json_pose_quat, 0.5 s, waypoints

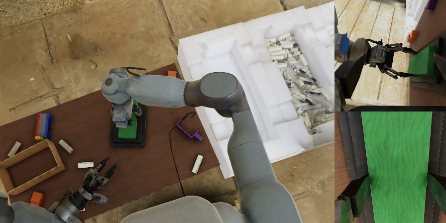R 500 37 201, -2 1 -100, 31 95 0, 70. L 325 133 292, 55 -84 1, -17 -13 -98, 86. Camera 98 -5 1447, 29 -9 -95, -29 -96 0
{"right": {"position": [0.500, 0.037, 0.201], "rotation": [0.011, -0.156, -0.988, -0.002], "gripper": 0.070}, "left": {"position": [0.325, 0.133, 0.292], "rotation": [0.128, -0.273, 0.647, -0.700], "gripper": 0.086}}

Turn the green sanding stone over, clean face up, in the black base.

{"right": {"position": [0.500, 0.037, 0.200], "gripper": 0.086}, "left": {"position": [0.322, 0.135, 0.287], "rotation": [0.128, -0.276, 0.651, -0.696]}}
